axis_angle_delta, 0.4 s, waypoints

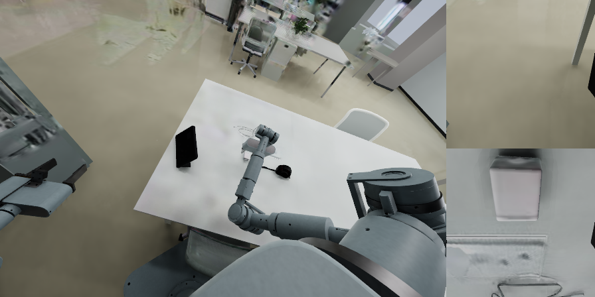R 505 -610 76, 26 -23 -94, 67 74 0, 88. L 677 190 193, 75 -52 -40, -58 -82 -2, 88. Base. Head -34 60. Camera 254 -29 803, 37 -48 -80, -49 -83 27

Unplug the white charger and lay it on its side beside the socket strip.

done
